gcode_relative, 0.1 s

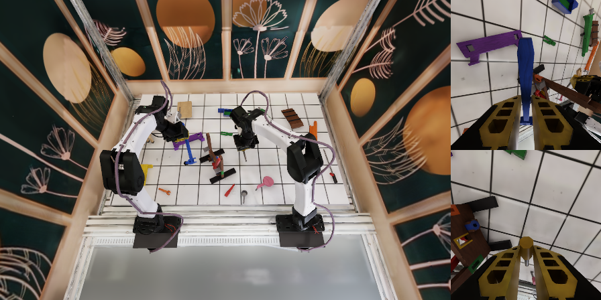R 326 -75 102, 8 8 -99, 26 -96 -6, 15. L 348 193 164, 17 -46 -87, 7 -88 47, 12. Camera -182 3 951, 51 1 -86, -1 -100 -1

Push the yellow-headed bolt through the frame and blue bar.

T1 G91 G1 X5.2 Y2.2 Z-3.1 A3.7 B-0.2 C-5.7 S0.0
T2 G91 G1 X-0.6 Y-4.9 Z4.8 A-1.7 B-5.2 C-3.6 S0.0
